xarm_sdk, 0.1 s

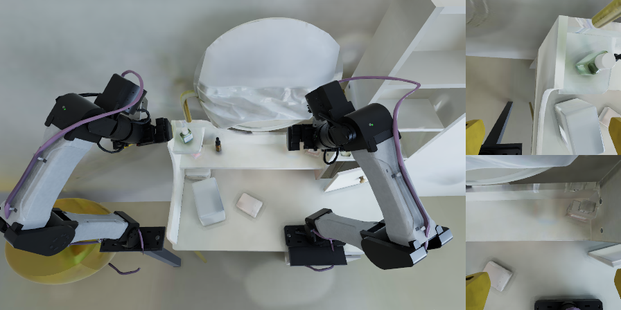R 192 -255 318, 48 -1 -88, 0 -100 1, 94. L 211 193 319, 43 -13 -89, 6 -98 17, 94. Camera -172 -37 878, 50 0 -87, -1 -100 -1
right.set_servo_cartesian([192.1, -254.8, 318.5, 179.2, -28.7, 0.4])
right.set_gripper_position(850)
left.set_servo_cartesian([211.5, 193.1, 318.8, 168.9, -24.4, 8.4])
left.set_gripper_position(850)

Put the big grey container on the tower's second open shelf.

left.set_servo_cartesian([190.6, 177.6, 307.5, 169.0, -23.3, 13.2])
